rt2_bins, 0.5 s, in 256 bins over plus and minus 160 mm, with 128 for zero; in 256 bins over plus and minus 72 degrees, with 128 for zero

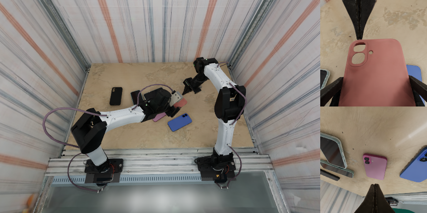R 390 -153 122, -10 50 -86, -81 -54 -23, 0. L 307 -90 144, 51 -62 -59, -81 -59 -8, 75. Camera -114 -2 849, 50 0 -87, -1 -100 0

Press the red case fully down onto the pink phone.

0 128 128 128 128 128 128 255 145 165 125 146 143 131 105
